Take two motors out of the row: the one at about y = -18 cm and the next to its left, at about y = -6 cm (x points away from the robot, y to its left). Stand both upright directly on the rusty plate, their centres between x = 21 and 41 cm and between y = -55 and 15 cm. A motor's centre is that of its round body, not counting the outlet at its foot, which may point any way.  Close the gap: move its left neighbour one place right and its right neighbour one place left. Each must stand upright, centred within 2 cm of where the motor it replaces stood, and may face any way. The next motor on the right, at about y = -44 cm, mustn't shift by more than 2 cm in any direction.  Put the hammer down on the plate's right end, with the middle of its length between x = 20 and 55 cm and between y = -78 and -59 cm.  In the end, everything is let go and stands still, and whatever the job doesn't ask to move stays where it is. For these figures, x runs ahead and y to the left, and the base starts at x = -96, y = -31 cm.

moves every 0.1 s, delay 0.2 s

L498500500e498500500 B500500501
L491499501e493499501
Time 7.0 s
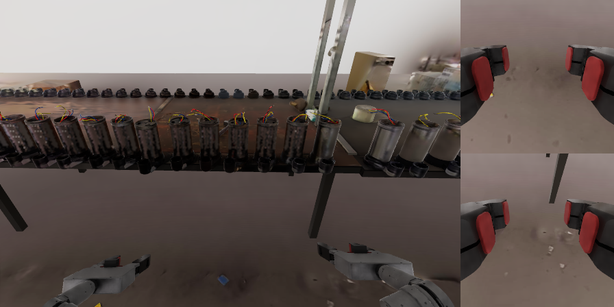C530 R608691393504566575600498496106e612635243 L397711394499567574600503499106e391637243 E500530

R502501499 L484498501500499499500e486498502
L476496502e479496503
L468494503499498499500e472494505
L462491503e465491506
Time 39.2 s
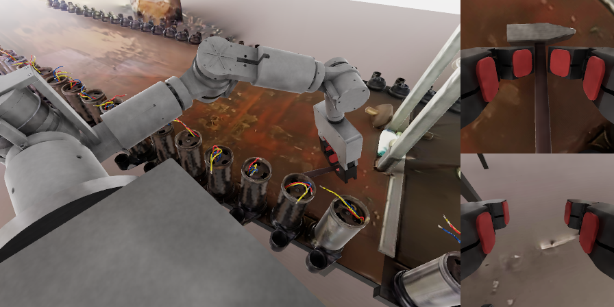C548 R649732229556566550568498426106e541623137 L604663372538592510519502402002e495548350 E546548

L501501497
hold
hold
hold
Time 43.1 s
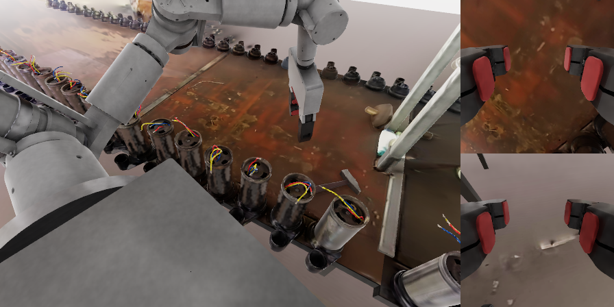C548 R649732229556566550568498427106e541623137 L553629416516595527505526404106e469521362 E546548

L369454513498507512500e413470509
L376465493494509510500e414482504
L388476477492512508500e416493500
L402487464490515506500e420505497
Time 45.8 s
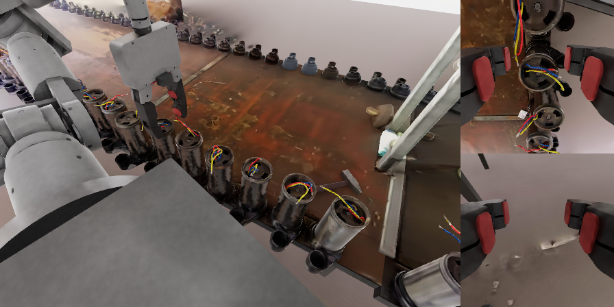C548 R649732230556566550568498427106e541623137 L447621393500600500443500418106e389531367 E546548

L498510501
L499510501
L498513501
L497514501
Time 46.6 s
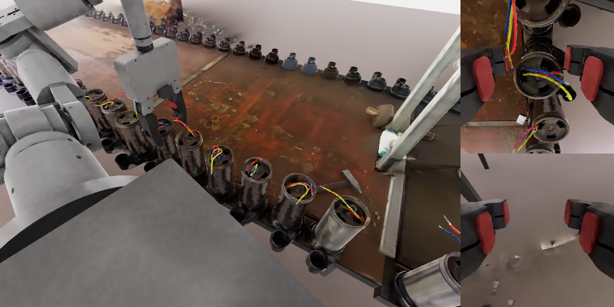C548 R649732230556566550568498427106e541623137 L445631394500600500443500418106e387541368 E546548

L494510503
L494509503
L495508503
L495507503
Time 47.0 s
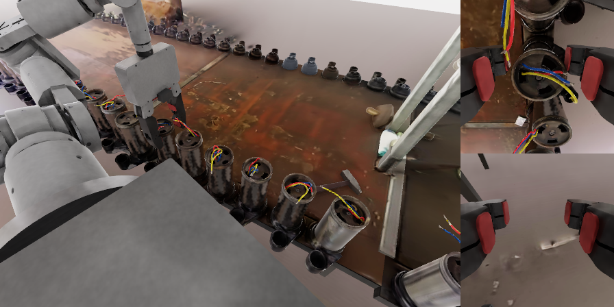C548 R649732230556566550568498427106e541623137 L444634396500600500444500417106e386546368 E546548

L496506502
L497505502
L497505502
L497505502
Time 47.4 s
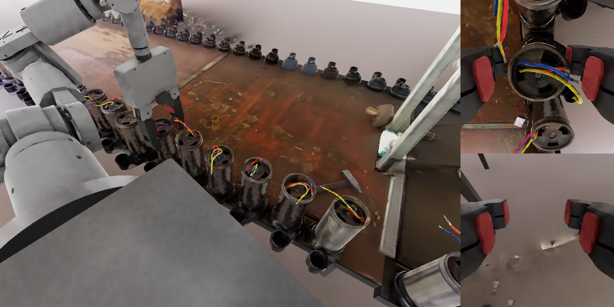C548 R649732230556566550568498427106e541623137 L442637397500600500444500417106e385549368 E546548

L498505502
L497504502
L498504502
L498503501e500499499
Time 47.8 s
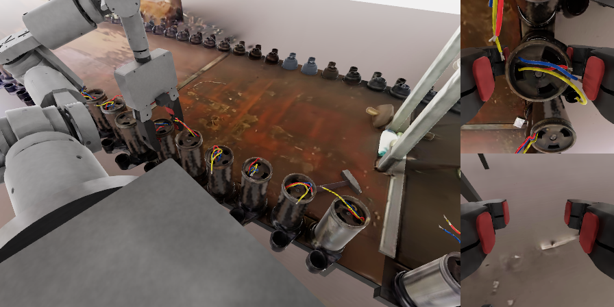C548 R649732230556566550568498427106e541623137 L441639397500600500444500417106e384551368 E546548

L498503501
L497505500
L498504501
L498503501
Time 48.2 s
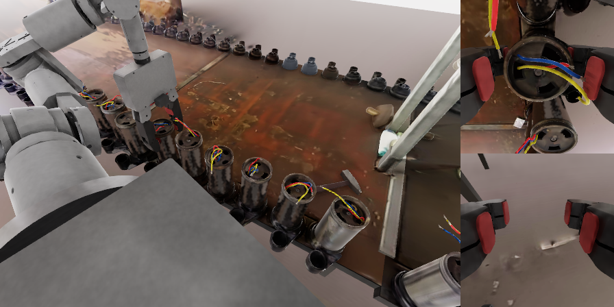C548 R649732230556566550568498427106e541623137 L440640398500600500444500417106e384553368 E546548

L498503501
L498503501
L498503502
L498503502
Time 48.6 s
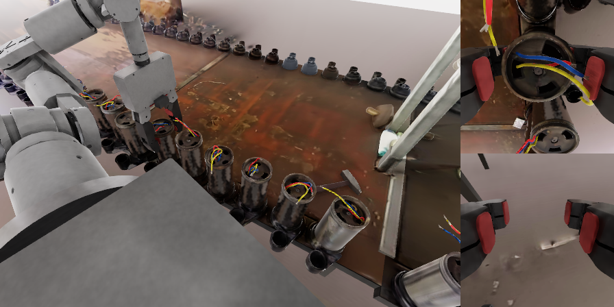C548 R649732230556566550568498427106e541623137 L439641398500600500444500417106e384554367 E546548

L498503501
L499502500
hold
Le501495500
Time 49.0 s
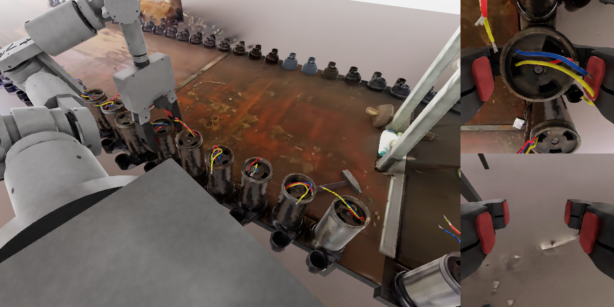C548 R649732230556566550568498427106e541623137 L438642399500600500444500417106e383555367 E546548

Le501495500
hold
hold
hold
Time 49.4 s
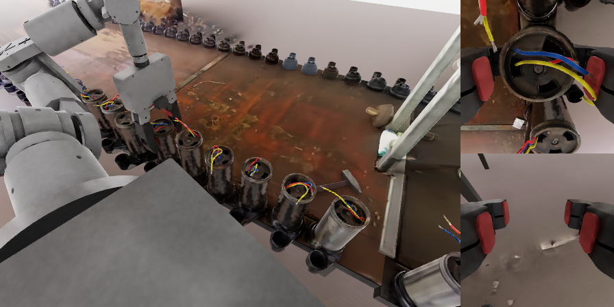C548 R649732230556566550568498427106e541623137 L438642399500600500444500417106e383554367 E546548

hold
L500500500500501501496
hold
L499501500500500500506
L500500500500500500494
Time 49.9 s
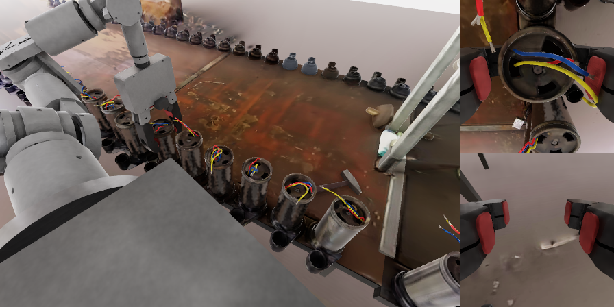C548 R649732230556566550568498427106e541623137 L438643398499600500443499418104e383554367 E546548

hold
hold
hold
hold
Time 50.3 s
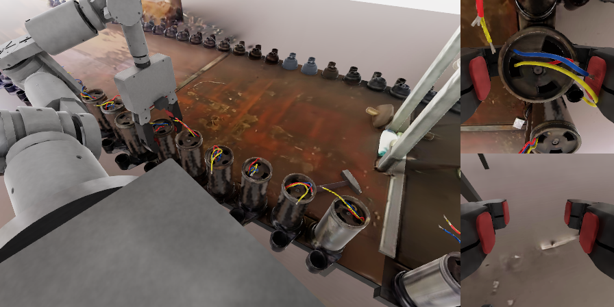C548 R649732230556566550568498427106e541623137 L438643398499600500443499418096e384553367 E546548

L502500506
L505500511
L506500514500500500496
L506500515
L505500514500500500507
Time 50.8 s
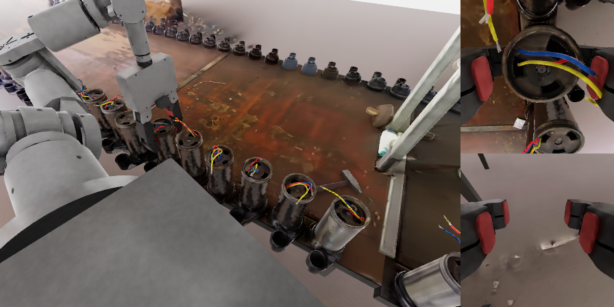C548 R649732230556566550568498427106e541623137 L439643401498600499443498418093e385550368 E546548

L505499515500500500514
L505499511
L504500509500500500509
L506500512e507496503
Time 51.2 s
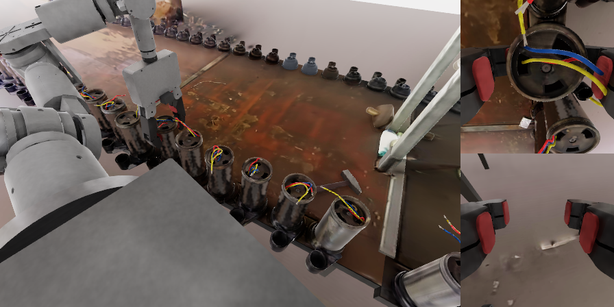C548 R649732230556566550568498427106e541623137 L441643406498600498443497418089e388546370 E546548

L507500513501500500508e508495504
L507500514501500500505
L507501514500500499508
L507500515
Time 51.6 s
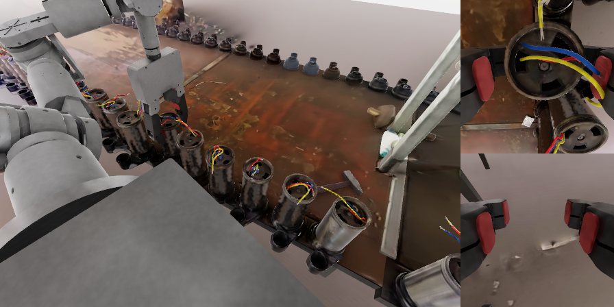C548 R649732230556566550568498427106e541623137 L443643411498600499443498418088e392543372 E546548

L504500509500499500508
L505500509
L506500512501500500508
L507499515
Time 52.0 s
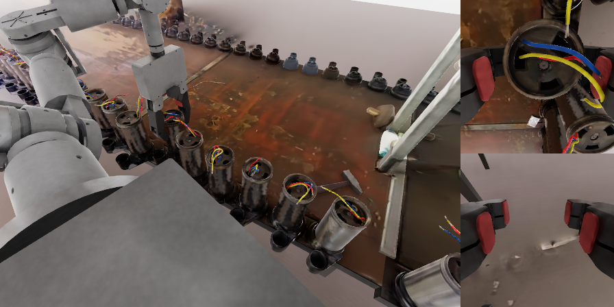C548 R649732230556566550568498427106e541623137 L445643415498600498444497417091e396540373 E546548

L507500514500500500508
L507500514
L507500514500500500507
L507500515
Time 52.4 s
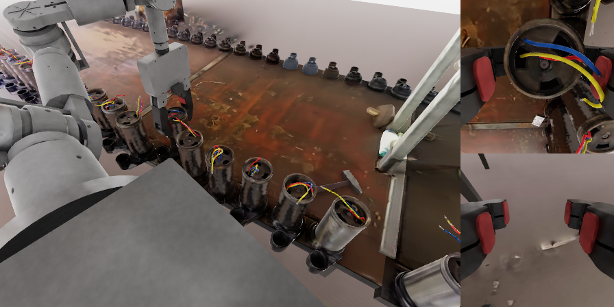C548 R649732230556566550568498427106e541623137 L448643421498600498444498417090e401536375 E546548

L506501513500500500508
L507500513
L507500513501500500508
L507500514
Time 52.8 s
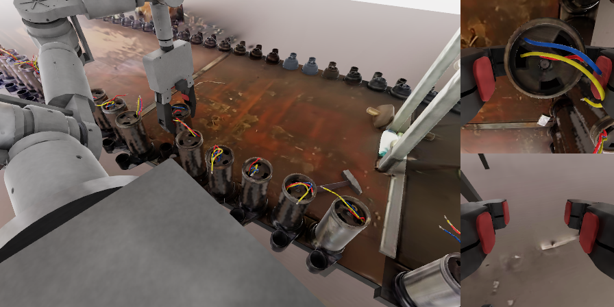C548 R649732230556566550568498427106e541623137 L450643426498600498443497418092e407534376 E546548

L506501514500500499509
L507500514
L507500514500500500508
L507500514500500500505
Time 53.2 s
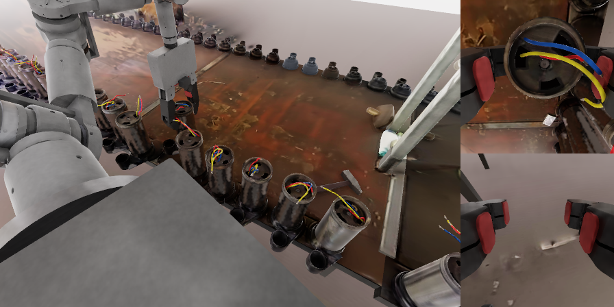C548 R649732230556566550568498427106e541623137 L452643431499600498443498418091e413532378 E546548

L507500514501500500506
L505501509501500500508
L505500509
L505500510500500500509
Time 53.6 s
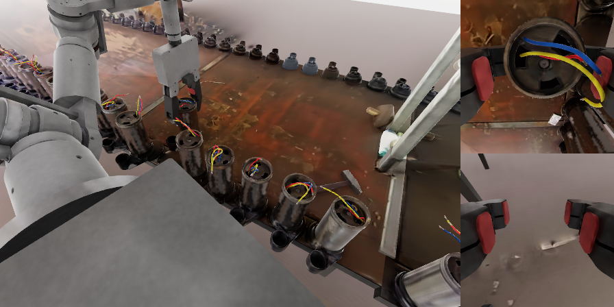C548 R649732230556566550568498427106e541623137 L455643436499600499443499418089e421532379 E546548

L505500511
L505501510500500500508
L504500510500500500507
L504500508500500500507
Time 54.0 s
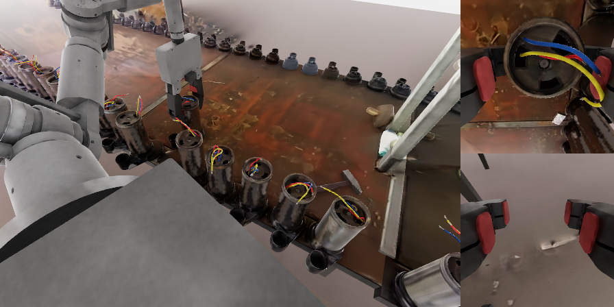C549 R649732230556566550568498427106e541623137 L457643440499600499443498418088e427532380 E546548

L504501508500500500508
L503500507500500500505
L504500506501500500507
L503500506501500500507
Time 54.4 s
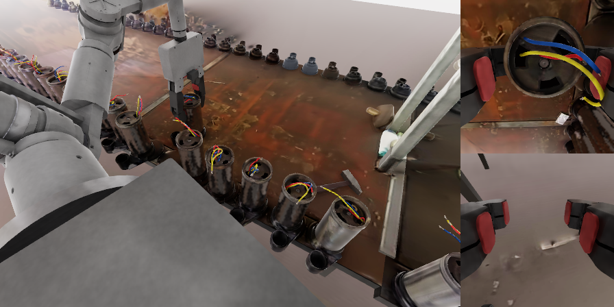C549 R649732230556566550568498427106e541623137 L458643443499600498443498418088e435534381 E546548

L503500506500500500507
L503501505500500500505
L502502504500500500506e514506500
L502500504500500500506
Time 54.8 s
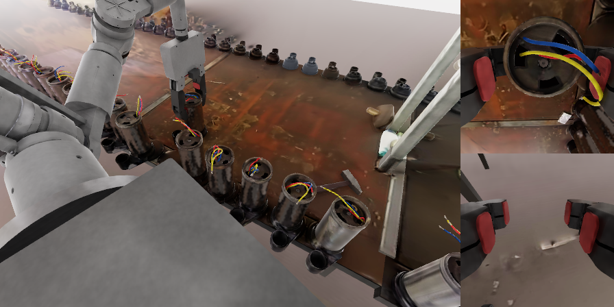C549 R649732229556566550568498427106e541623137 L459643445498600499443498418087e441537381 E546548

L503500504500500500509
L502500504
L502501504500500500510
L502500504
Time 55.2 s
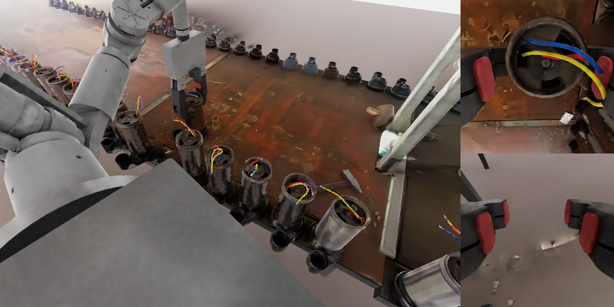C549 R649732230556566550568498427106e541623137 L459642446499600499443499418095e446539381 E546548

L501500502499500500507
L501500502499500500510
Re501502495 L500499501499499500519
Re502504492 L499500499499499500526
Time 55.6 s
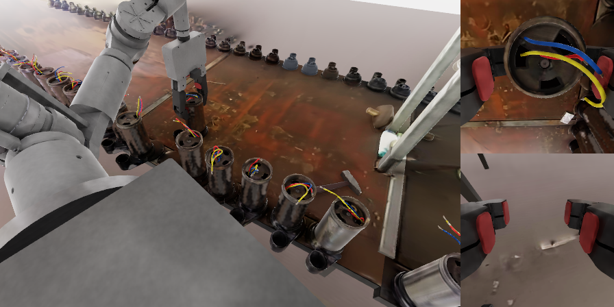C549 R649734228556566549567498426106e541623138 L460643446499600500443499418089e448540381 E546548

Re500504495 L499499498
Re498504497 L501499499e495504500
Re498504497 L499500498e490506501
Re498504498 L495501499
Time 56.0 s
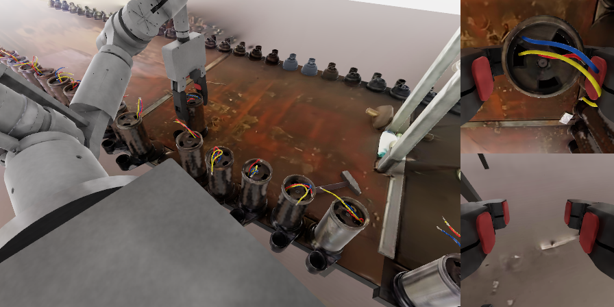C549 R650737228556566550567498426106e542626136 L462647445499600499442499418106e451544380 E546548

Re498504498 L497501499
Re498504498
Re498504498
Re498504498
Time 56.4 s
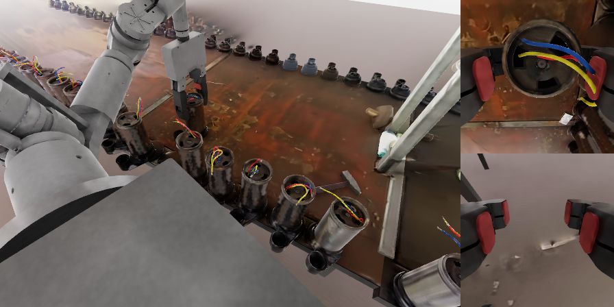C549 R650737228557566550567498426106e542626136 L461647445499600499443499418106e449545380 E546548

Re498504498
L503497497500500500500e498497500
L510487491499499499500e494489499
L519474484498499498500e489479497
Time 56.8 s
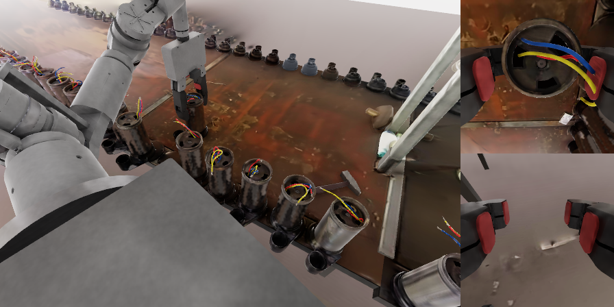C549 R650737228557566550567498426106e542626136 L462646444499600498443498418106e449542379 E546548

L525462480498499497500e484472495
L526453479500500497500e476469494
L524448483503501498500e468469493
L518448491506501498500e471474493
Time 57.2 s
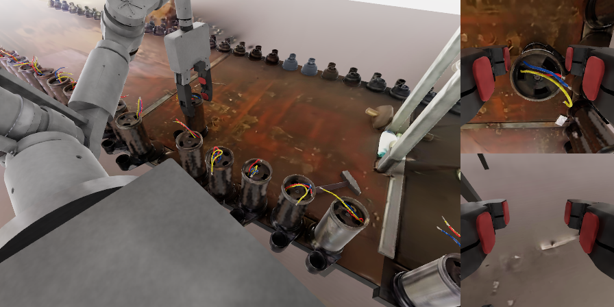C549 R650737228557566550567498426106e542626136 L471633436503600496444498417106e445535378 E546548

L512457494506500499500e478480493
L507472497505500499500e486488495
L503489499e493495498
L499498501
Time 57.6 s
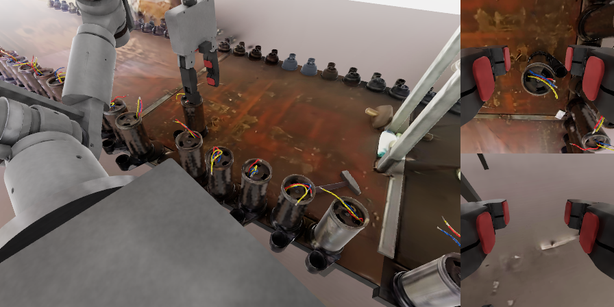C549 R650737228557566550567498426106e542626136 L477615433505600504443506418106e437526376 E546548

hold
hold
hold
hold
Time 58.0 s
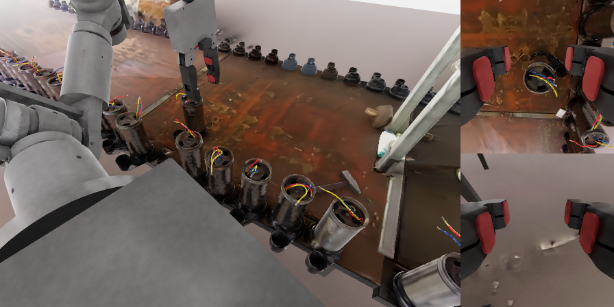C549 R650737228557566550567498426106e542626136 L477615433505600505443506418106e435525375 E546548

L502500497e502500500
L506499490498500499500e499499499
L511498480e496497499
L515498470497500499500e489496498
L517497462497501499500e487496498
L516496455497501499500e484496497
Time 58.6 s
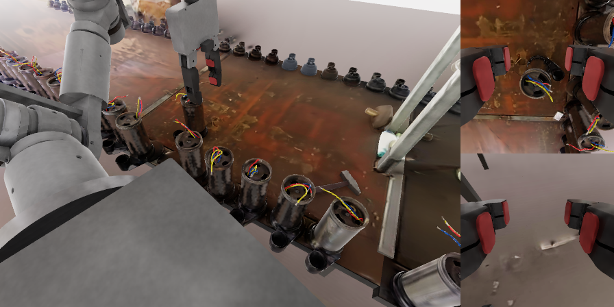C549 R650737228557566550567498426106e542626136 L481614426506600502443505418106e432524375 E546548

L512496449497501500500e481496496
L507497446497500501500e481496496
L501498445e480497496
L495499446499500502500e479498496
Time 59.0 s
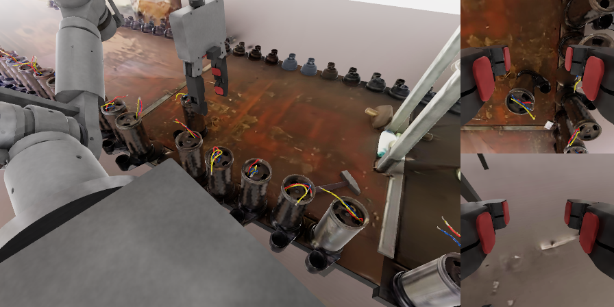C549 R650737228557566550567498426106e542626136 L486613405505600497443501418106e425522373 E546548

L491500450500501503500e482499496
L487502456501501503500e483499496
L484504464502500502500e482500496
L485504472502499502500e485501497
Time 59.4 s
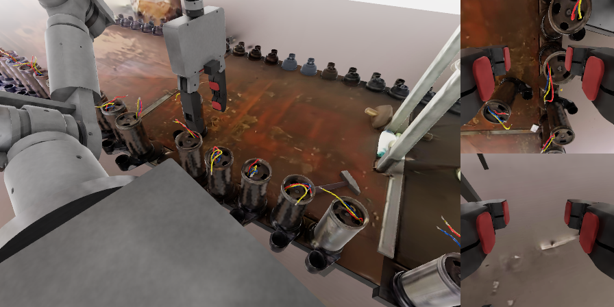C549 R650737228557566550567498426106e542626136 L483613384502600497442498418106e418522372 E546548

L488503480502499502500e491501498
L492502488e494500499
L497501496e497500499
hold
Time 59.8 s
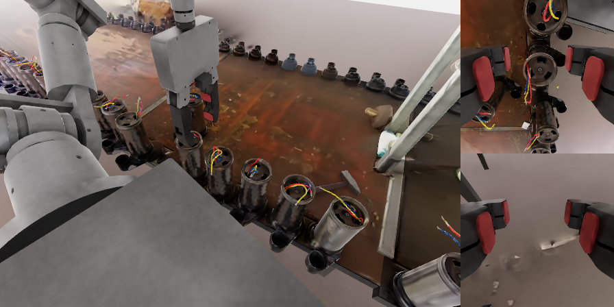C549 R650737228557566550567498426106e542626136 L477615375499600499443499418106e414522371 E546548

hold
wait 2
L499506500
L499512500
L499514501
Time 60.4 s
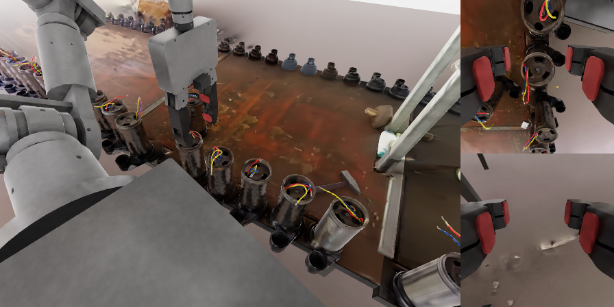C549 R650737228557566550567498426106e542626136 L477615375499600500443499418106e413522371 E546548

L499515501
L499515501501501500500
L499514501
L498514501
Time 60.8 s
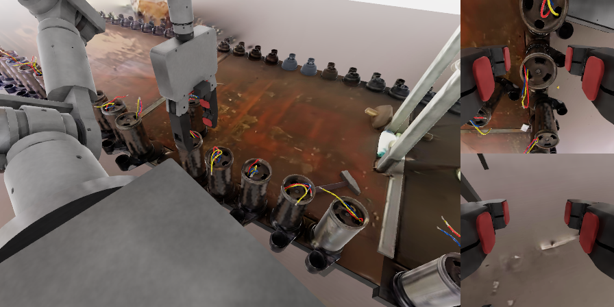C549 R650737228557566550567498426106e542626136 L477621376499600500443500418106e411525372 E546548

L498514501
L498514501
L497514502e497515505
L498510501e498514505
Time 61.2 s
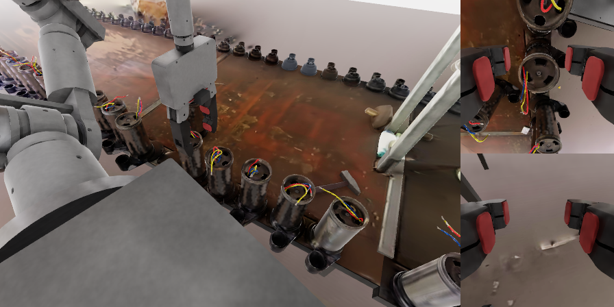C549 R650737228557566550567498426106e542626136 L476627376499600501442500418106e410528373 E546548

L498511501
L497513501
L497515501
L497515501
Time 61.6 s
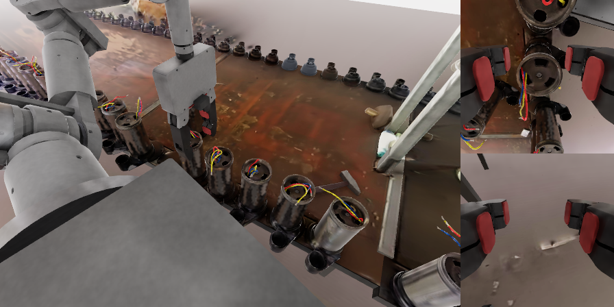C549 R650737228557566550567498426106e542626136 L475631377499600501442500418106e409533374 E546548

L498510501
L496509503
L495509504
L494510503
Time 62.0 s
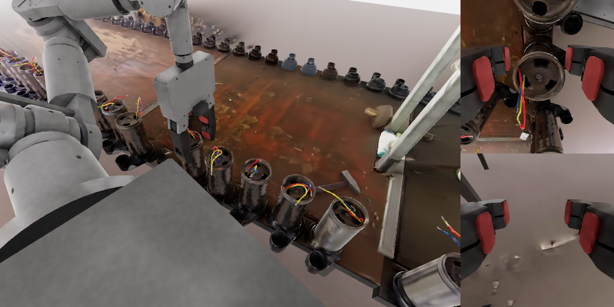C549 R650737228557566550567498426106e542626136 L474636378500600501443500418106e407536375 E546548

L494509503e495515502
L495508503e496515502
L495508502
L496506502
